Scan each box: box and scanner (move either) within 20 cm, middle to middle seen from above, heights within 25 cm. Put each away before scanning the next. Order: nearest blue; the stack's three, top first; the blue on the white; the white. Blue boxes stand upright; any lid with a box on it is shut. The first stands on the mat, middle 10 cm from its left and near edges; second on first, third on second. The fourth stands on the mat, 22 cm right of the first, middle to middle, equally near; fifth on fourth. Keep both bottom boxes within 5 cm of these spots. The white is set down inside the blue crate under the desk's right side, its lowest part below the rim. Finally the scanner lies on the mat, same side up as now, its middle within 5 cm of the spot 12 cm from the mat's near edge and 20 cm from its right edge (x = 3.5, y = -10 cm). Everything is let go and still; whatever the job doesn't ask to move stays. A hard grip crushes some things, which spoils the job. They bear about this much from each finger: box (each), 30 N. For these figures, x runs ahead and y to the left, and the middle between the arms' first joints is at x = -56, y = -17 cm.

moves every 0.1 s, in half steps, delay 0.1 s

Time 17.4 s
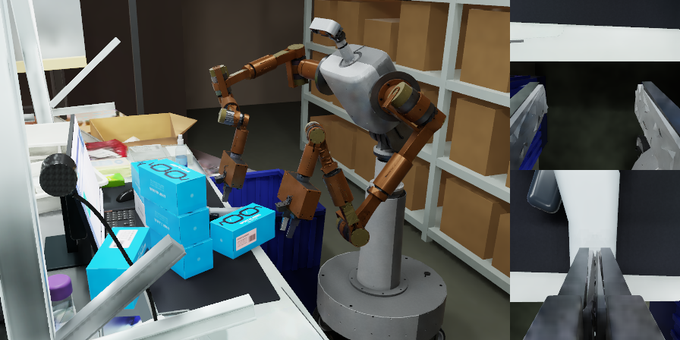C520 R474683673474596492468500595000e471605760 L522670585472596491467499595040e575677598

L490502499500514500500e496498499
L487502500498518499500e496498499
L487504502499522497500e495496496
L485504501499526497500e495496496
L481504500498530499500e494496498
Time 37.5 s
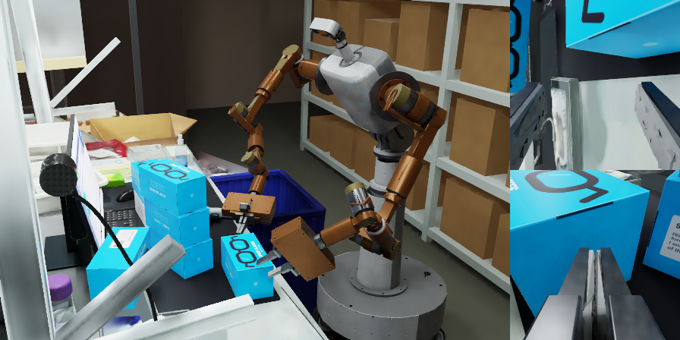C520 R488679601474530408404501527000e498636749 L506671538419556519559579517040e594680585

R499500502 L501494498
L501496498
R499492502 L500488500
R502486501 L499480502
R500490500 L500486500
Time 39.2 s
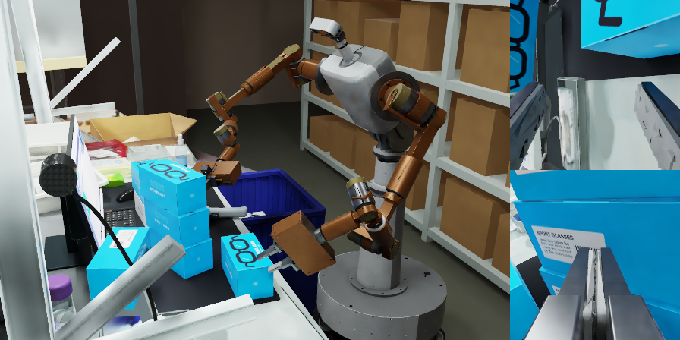C520 R455651623466518408409517537000e472631773 L506668538419556519559579517040e592679584

R431414586487508495500e444472584
R461448554492504497500e469482551
R486480522e488492521
R497496503
hold
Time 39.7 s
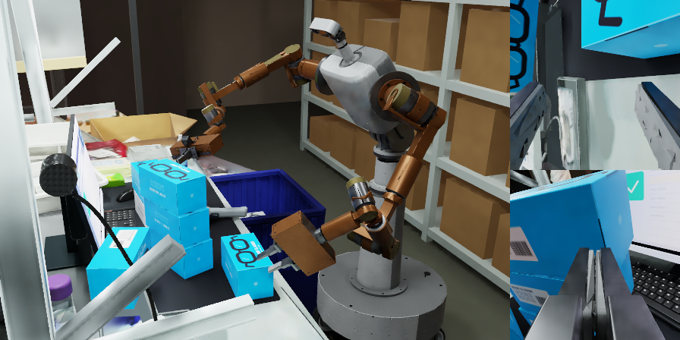C520 R441635638461512409412523541000e460626789 L506668538419556519559579517040e592679584

hold
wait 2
L492498504e494498500
L472494518506498494500e473492503
L449486537515496488500e447484504
L428474553518494485500e426476510
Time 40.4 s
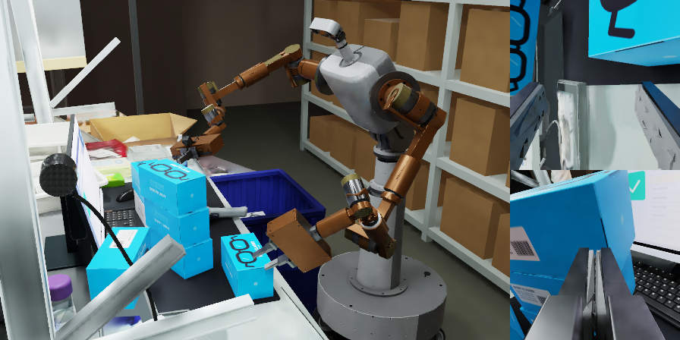C520 R441635638461512409412523541000e460626789 L502666541421557520561577521040e588678584

L416460561519490483500e412468513
L408446567518486481500e401458515
L409434569516482480500e396448518
L415422565513478481500e398440519
L424418558511476483500e404436519
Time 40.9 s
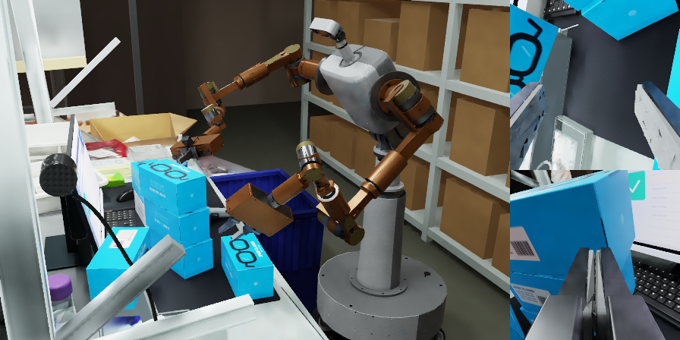C520 R441635638461512409412523541000e460626789 L480654557429567521568559543040e565668587

L437416552507478487500e417436517
L451422542503480491500e433442516
L466438530502482494500e449454511
L481460519501488496500e471472509
L492484506e489488502
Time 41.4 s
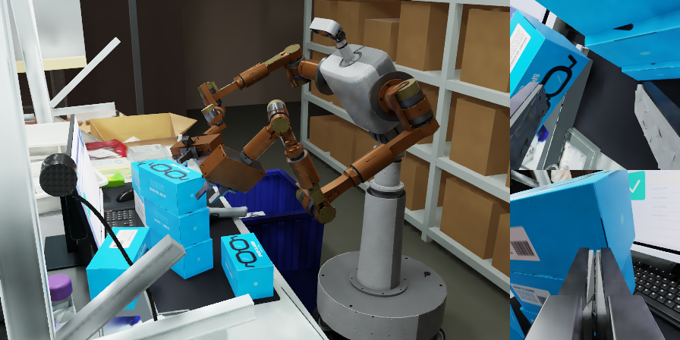C520 R441635638461512409412523541000e460626789 L467636568433573512564550558040e547654591

hold
hold
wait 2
R492500493 L497500503
R482498485 L495502509
R478498484 L492502510
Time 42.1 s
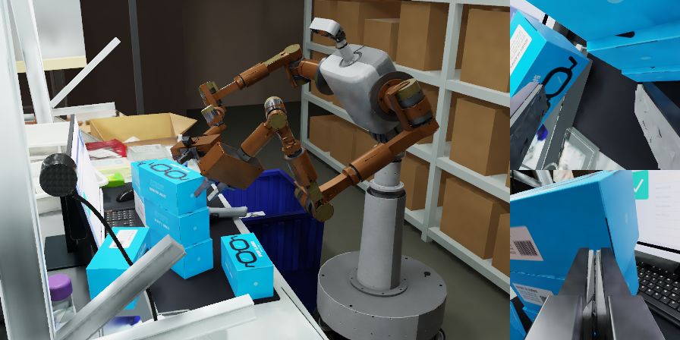C520 R441635637462512408411524540000e461625788 L466635569434574511564549559040e546653592

R478498484 L492502510
R479498482 L492502510
R480496480 L492500510
R479496482 L492502510
R479496482 L492502510
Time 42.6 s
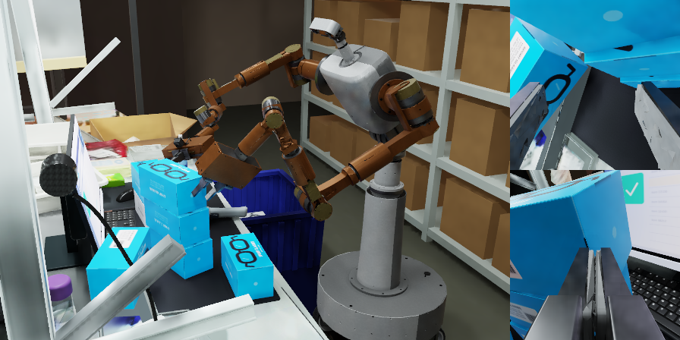C520 R435634633462512408412525540000e461622784 L464636572434574511564549559040e545653593

R485498488 L494500506
R488498487 L494500506
R483498483 L493502508
R479496482 L492502510
R479496482 L492502510
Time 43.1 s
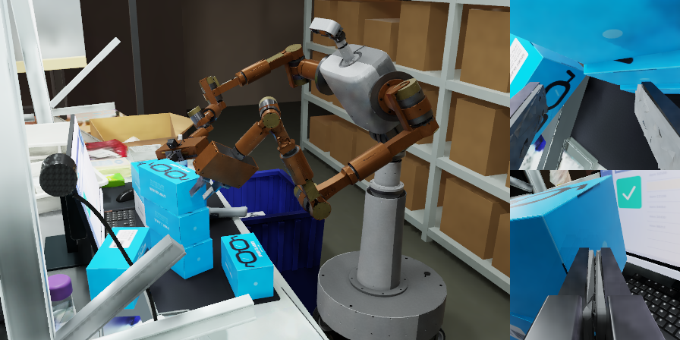C520 R430634629462512408412525540000e462618780 L462636574434574511564549559040e545653595

R479496482 L492502510
R479496482 L492502510
R479496482 L492502510
R486498486 L493500508
R491500484 L494500506
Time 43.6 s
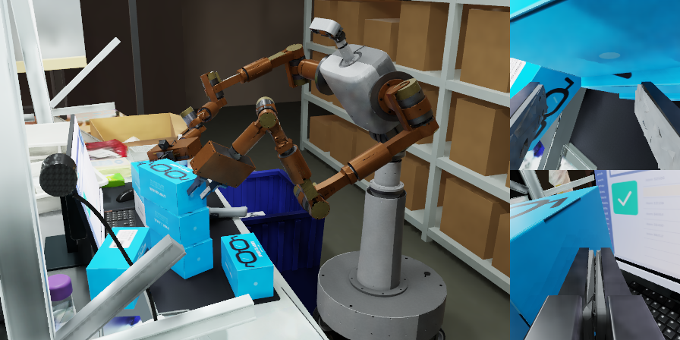C520 R424634624462512408412525540000e463613774 L460637576434574511564548559040e544653596

R492502480 L494500506
R494500481 L493500508
R498500489 L496500505
R503500492 L495500507
R505500491 L493500508
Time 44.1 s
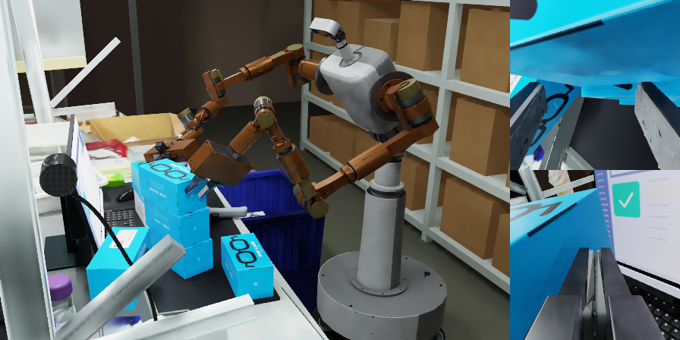C520 R423634620462512408412525540000e466611769 L459637578434574511564548559040e543653597

R507500492 L493500508
R506500494 L494500506
R506500494 L495500507
R506498494 L495500509
R506494496 L495496507
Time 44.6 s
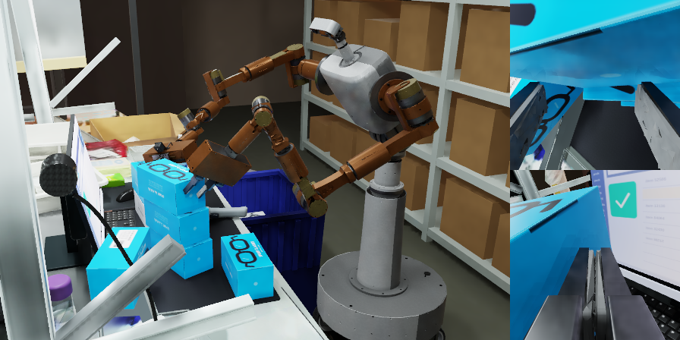C520 R422634620460512409412523542000e466610768 L458637578434575510564549560040e543652598

R503490497 L497490503
R505484498 L499486504
R505480498 L499480504
R505474498 L499474504
R505470498 L497470503
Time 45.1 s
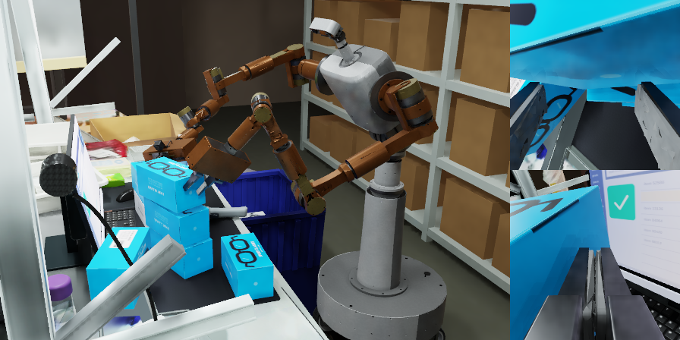C520 R422632620459513410412523543000e466608768 L458634578435575510564548560040e541651598

R503478497 L497480503
R503490497 L497492503
R505496498
R507496498
R505498498
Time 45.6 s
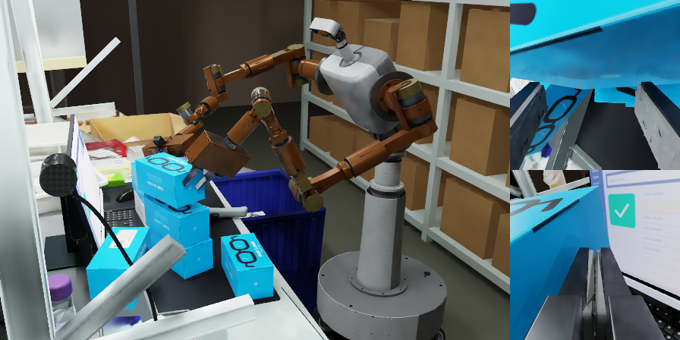C520 R421629620459513410412522543000e465606768 L457631578434575510564548560040e540648598

R505498498
R505498498
R505498498
R505498498
R505498498
R505496498
R505496498
R505498498
R505498498
R513496507 L506498513
R520496516 L513498522
R522498521 L515498524
R522498521 L514498526
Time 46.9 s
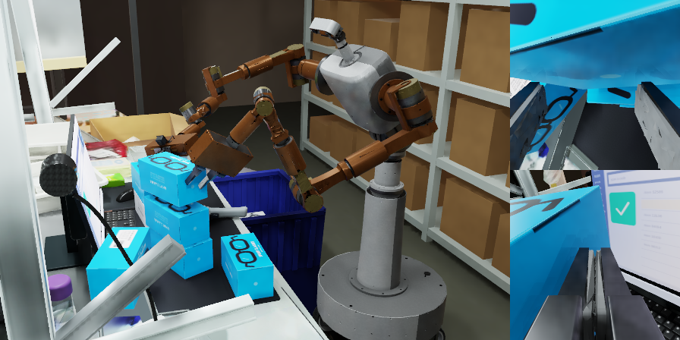C520 R424629622459513410412522543000e464608771 L459631581435575510564548560040e540649599

R522498521 L514498526499502502500
R522498521 L514498526
R522498521 L514498526
R519496518 L512498521
R519498518 L512500521502502501500
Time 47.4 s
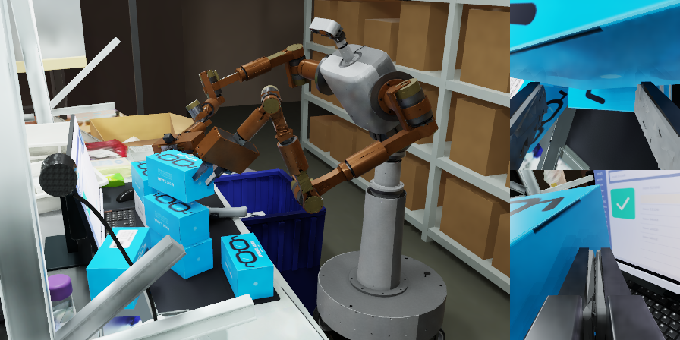C520 R428629628459513410412522543000e461612778 L464631586434575509564549559040e541651602

R521498518 L511500523
R522500521501500498500 L513500524502504501500
R522498521 L513500524
R523498519 L513500524
R523500519 L513502524500502500500
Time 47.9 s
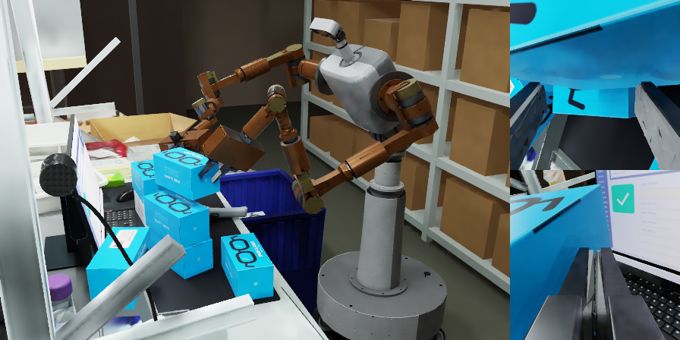C520 R432629634459514410413522544000e459615783 L467631591434575511565549558040e541653605

R524500521 L513502524
R522498521 L513500524
R515498512 L507500515
R517500511 L505500515500504500500
R522502514501498498500 L508502518
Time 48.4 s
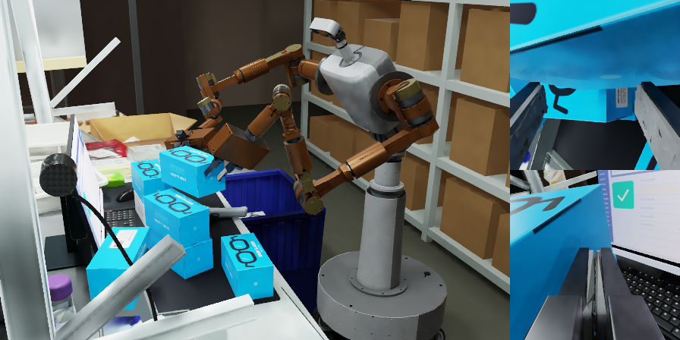C520 R436630638459514410413522544000e458617788 L471631596435575512566549557040e542655607

R523502519 L512504521502504501500
R523502519 L512504521502506501500
R525504520501500498500 L512504521
R525504520 L512504521500504500500
R525502520 L512504521500504500500
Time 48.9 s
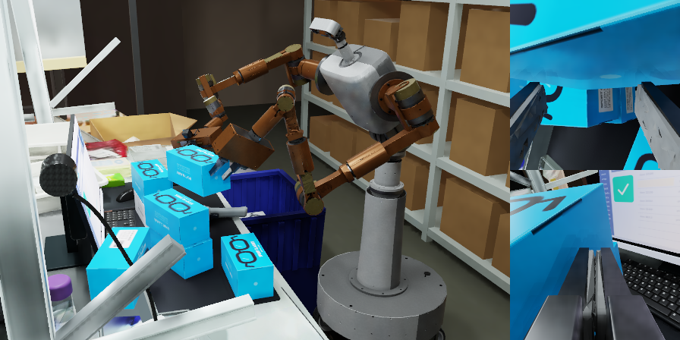C520 R441631644458516411413522544000e457619792 L474632600435575514568548555040e543656609

R522502516 L510504519500504500500
R523504513501498498500 L507506515500506500500
R526508511 L509510512502508501500
R528510510501500496500 L511512510499508502500
R528510510 L510510512499508502500
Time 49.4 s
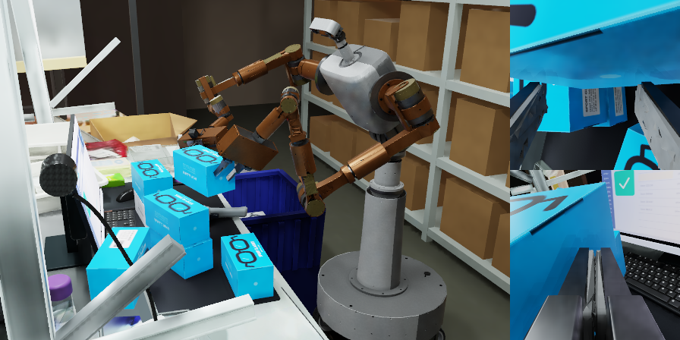C520 R446632648458517411414523545000e456621795 L477634603436575516570548552040e544658611

R528510512 L510512512500508500500
R521506507 L506508508
R520508499501498498500 L504510499500506500500
R526512492501500496500 L505512493500508500500
R529514489 L508514490500510500500
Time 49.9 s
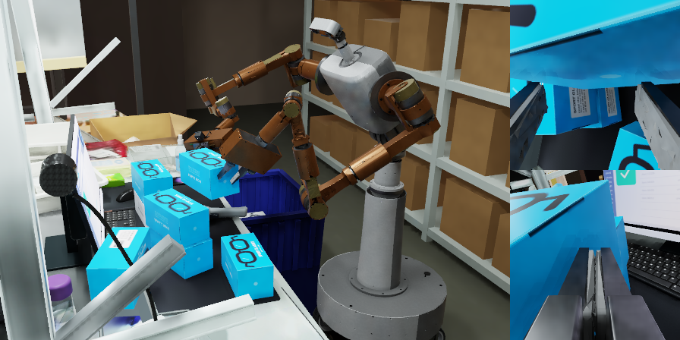C520 R450635650457519411414523546000e457624796 L479637604437575519573548548040e547660610

R529514489501498496500 L508516490500510500500
R527512490 L505516491499508502500
R524510485 L505514487501508503500
R522512480501500498500 L506512483502508501500
R523510478 L505510481500506500500
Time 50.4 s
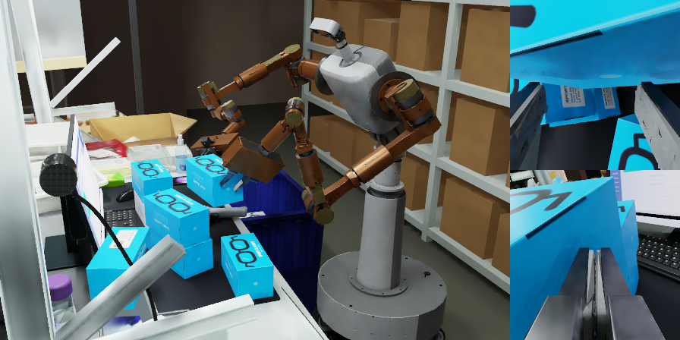C520 R456640647457521412415524547000e460627792 L482641600439575524576549543040e550663607

R523510476 L505510481500506500500
R521510476501498498500 L506512479500506500500
R523510476 L506512479500506500500
R523508476501500498500 L505510481500508500500
R516504485 L501506490
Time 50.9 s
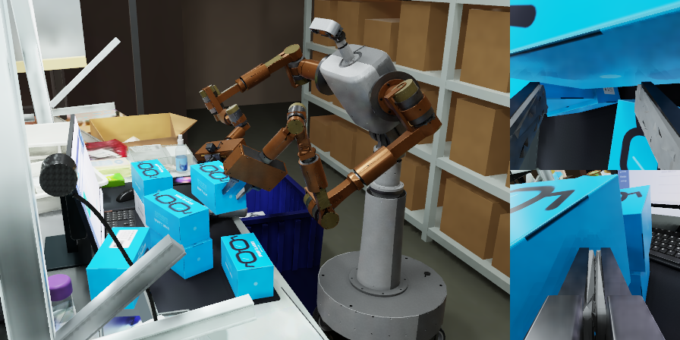C520 R460644642457523413416524548000e463629786 L483645593441576526579548538040e552664602

R514502484 L502504488
R516504478499498497500 L504506482501504503500
R520506473 L506508479
R520506473 L506508479500504500500
R520504473 L506508479
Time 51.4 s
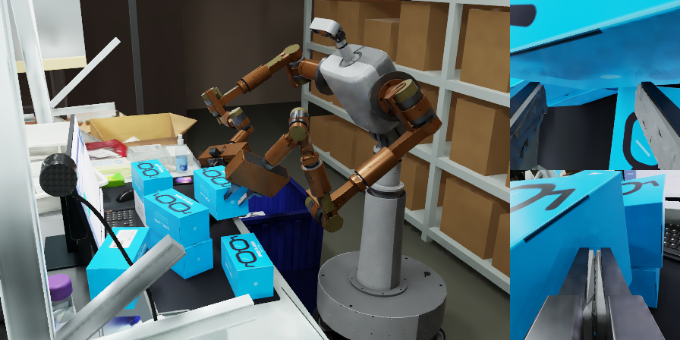C520 R463646637457524413416525548000e466630781 L485647588441576528580549536040e555665598

R520504473501498498500 L506506479502504501500
R520504473 L506508479502506501500
R520504473 L506508477
R515502482 L505504487
R516502480 L505504487500504500500
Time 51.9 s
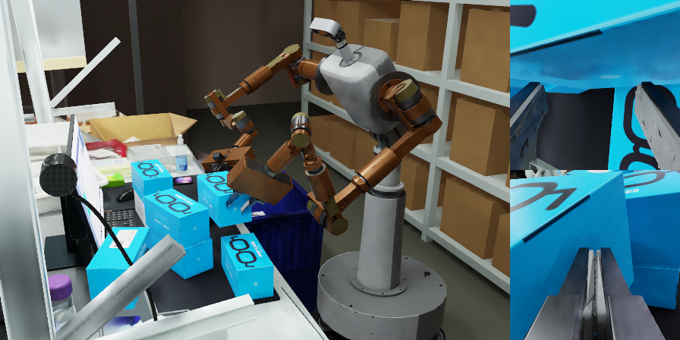C520 R467648631457525413416525548000e470631775 L487649581442576529581549533040e557665594

R518502474499500497500 L504504482
R520502473 L508504477
R520502473 L508504477502504501500
R518504473 L507504479
R519504471 L507504479
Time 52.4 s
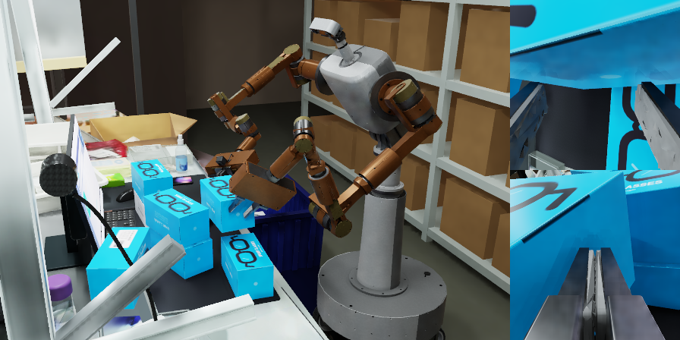C520 R470649626457525413417526549000e475632769 L489650575443576531581548532040e559664590

R521502471 L507504479499504502500
R520502473501498498500 L507506479
R520502473 L507504479
R520500473 L508504477502504501500
R521500471 L508504477
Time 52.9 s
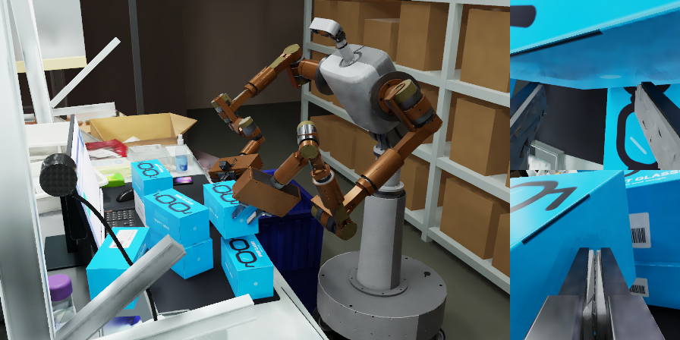C520 R473651619457526414417527549000e479632763 L491652569443576531582549530040e562664585

R521500471 L508502477
R520502473 L509502480
R520502473 L509502480500504500500
R521500471 L508504477
R521500471 L508504477
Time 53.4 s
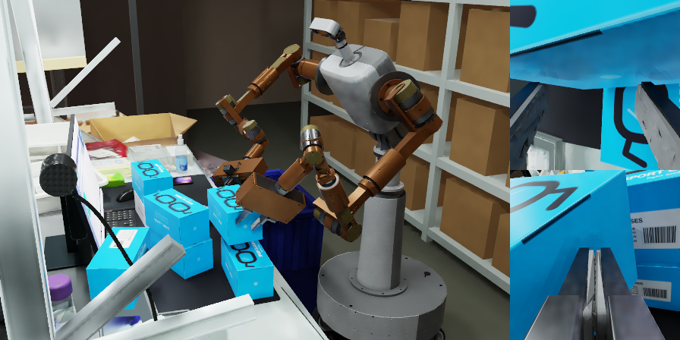C520 R476652613457526414417527549000e485632757 L494653562444576532582548529040e564663581

R516500480 L507502487
R516500480501498498500 L507500487
R518500474 L509502482500504500500
R521498471 L509502480
R522498474 L509502480
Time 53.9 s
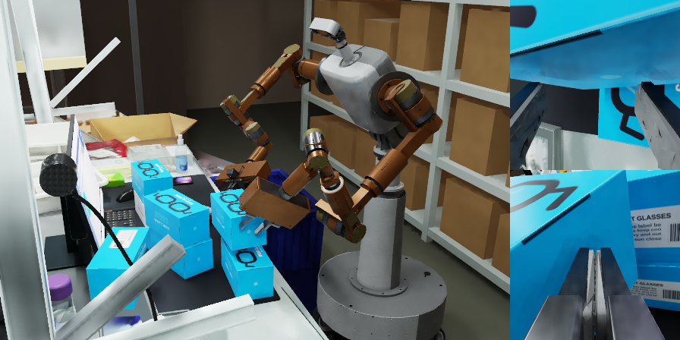C520 R479653607457527414418528550000e490631752 L496654556444576533583548528040e566662577

R522500474 L512502479
R521500471 L512502479
R521498471 L509502480502504501500
R521498471 L509502480
R515498482 L506500489
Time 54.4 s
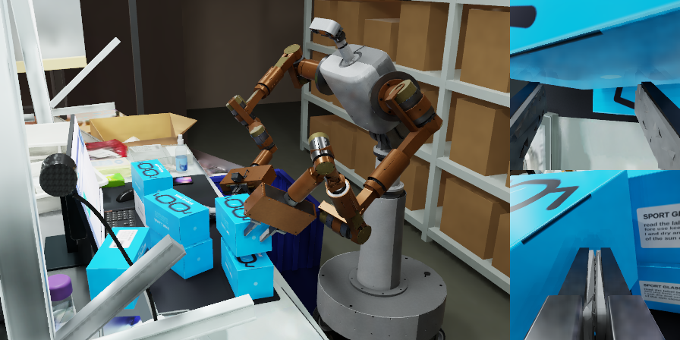C520 R483654601457527414418528549000e496629746 L500655550445576534583548527040e569661573

R517498483 L506500489
R517500476 L508500484
R520498473 L511500481
R517506483 L505510491
R511518493 L500522500
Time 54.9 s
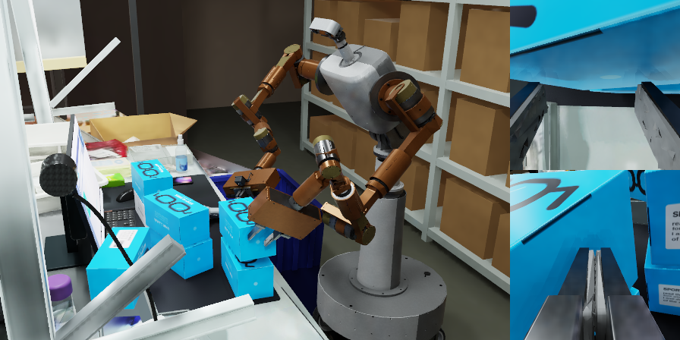C520 R485655596457527414418528549000e502627742 L502655545445576534583548527040e571660570

R505518498 L499522504
R505512498 L500516506
R505510498 L498512506
R507510498 L498512506
R504504506 L502506494
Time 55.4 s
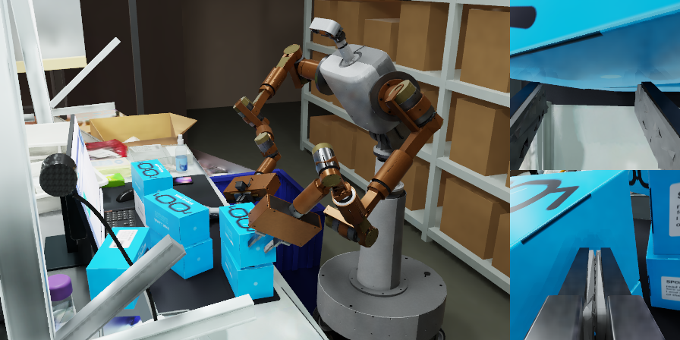C520 R486659595457527414418528549000e504629742 L502660544445576533583549527040e573662571

R500500517 L505502485
R505494523 L505500485
R508494526 L504498484
R505496521 L503500486
R500498511 L503488492
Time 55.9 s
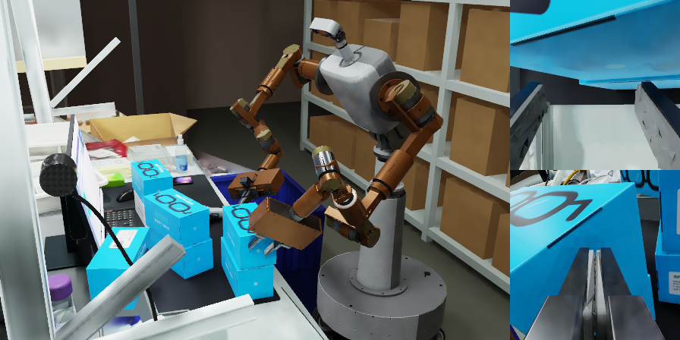C520 R490656599460525412416529546000e500631745 L502660543445576536584548525040e574662569

R497494503 L504476495
R497494501e494488498 L505474498
R497496501 L505476498
R496494499 L503478497
R498496499 L501486498
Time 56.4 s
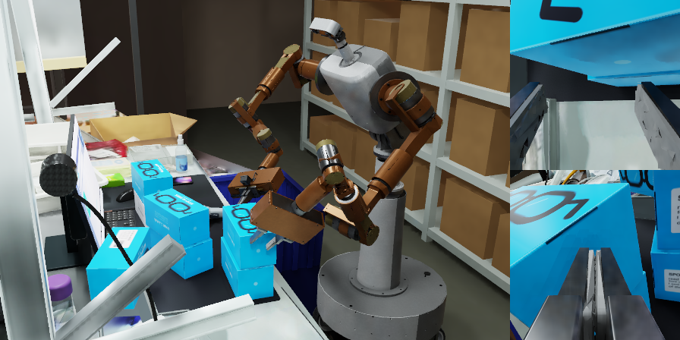C520 R490655600461525412416529546000e498631746 L503655541445575536583549526040e572659567

R498496499 L500488500
L503486499
R497496501 L503484499
L503486499
R497498501 L503488499
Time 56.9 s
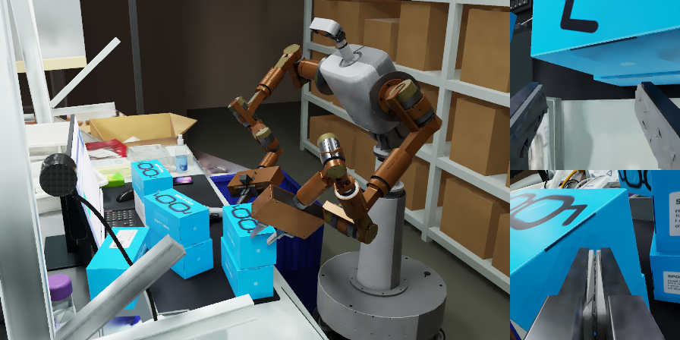C520 R489655600460525412416529546000e498630746 L504651541445575536583549526040e571657566

R498498499 L501490498
L501490498
R498498499 L503490499
L503492499
R498498499 L500492500
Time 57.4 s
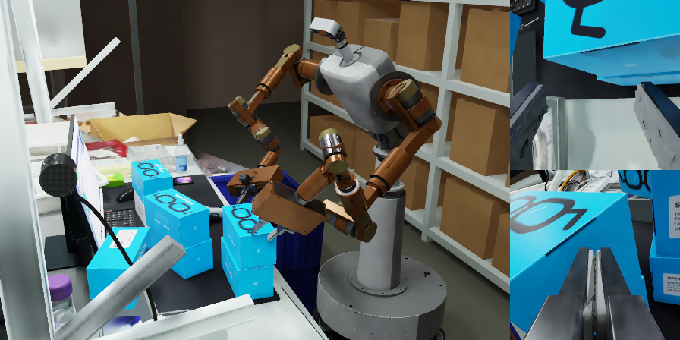C520 R489654600460525412416529546000e498630746 L504649541445575536583549526040e570656565

R500498500 L500494500
R499498502 L500494500
L500496500
R498490499 L500488500
R500478500 L500480500
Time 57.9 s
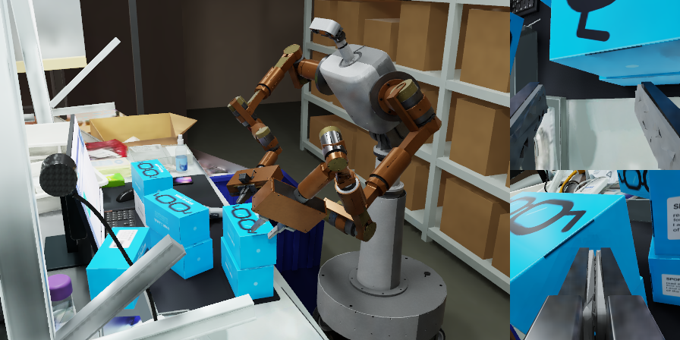C520 R489654600460525412416529546000e497630746 L504647541445575536583549526040e569655565

R500484500 L501486498
R500494500 L500496500
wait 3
R497502501e500500500
R488502504504502501500e497500501
R476502508508502503500e492500504
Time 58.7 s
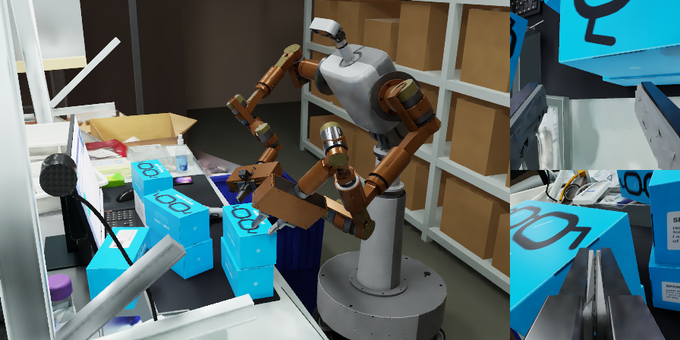C520 R488651600460526412416528546000e496628746 L504645541445575536583549526040e569653564

R466504511509500503500e487500508
R456504516511500504500e481500512
R450504520513500507500e480500514
R445504523513500507500e477498517
R440502525515498505500e474498518
